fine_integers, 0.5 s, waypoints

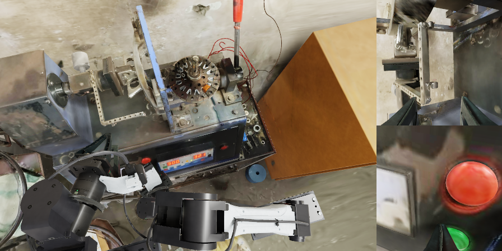R 238 139 180, 81 32 -49, 35 -94 -2, 0. L 269 155 516, 82 -38 -42, -45 1 -89, 40. Camera 122 17 1015, 28 -7 -96, -26 -97 0
23828,13872,17965,-25120,-4385,-14631,0,26913,15527,51636,-14050,18169,-13035,3959

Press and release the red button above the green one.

21760,11098,20720,-26245,-4257,-14617,0,26934,15526,51678,-14046,18134,-13047,4044
